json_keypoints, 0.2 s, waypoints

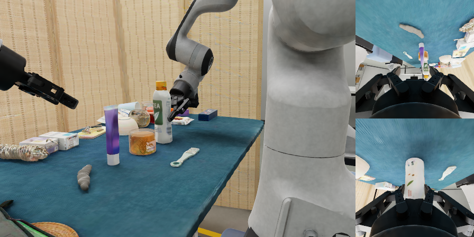R 473 -112 92, 8 80 -59, -99 11 1, 54. L 475 293 193, -23 -79 -56, 96 -28 0, 85. Camera -22 675 270, 48 -86 -20, -87 -49 0
{"right": {"points": [463.0, -207.9, 163.3, 510.2, -115.9, 91.9, 436.2, -107.5, 92.7]}, "left": {"points": [502.8, 388.1, 260.2, 525.9, 278.4, 192.5, 425.0, 307.2, 192.6]}}

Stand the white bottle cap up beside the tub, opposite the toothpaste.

{"right": {"points": [469.7, -204.8, 165.0, 510.1, -111.6, 94.5, 450.4, -105.0, 94.5]}, "left": {"points": [502.9, 388.1, 260.2, 526.1, 278.4, 192.5, 425.1, 307.2, 192.6]}}
